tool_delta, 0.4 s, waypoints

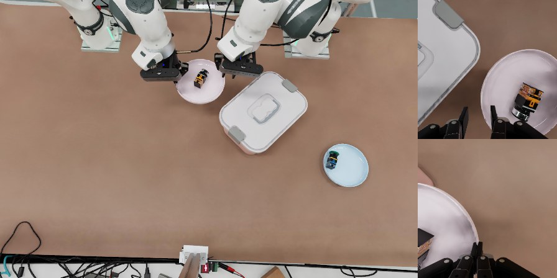R -114 811 500, 12 99 0, -99 12 4, 3. L 79 759 491, -17 99 1, -99 -17 5, 34. Camera 1052, 1 95 31, 100 -1 0

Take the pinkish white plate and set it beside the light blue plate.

R500500500500500500497 L499501556500500500499
